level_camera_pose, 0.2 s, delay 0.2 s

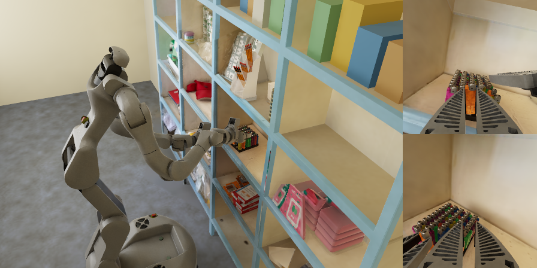R 261 1160 1694, 55 44 71, 82 -17 -54, 25. L 172 1190 1726, 88 17 44, 47 -24 -85, 21. Base. Camera 1269, 0 56 83, 100 0 0
R565790673555544571582483446025 L543797681588517544547476415021 B500500500

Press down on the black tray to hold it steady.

R568790677552547571583491445026 L544798681588517544547477415011
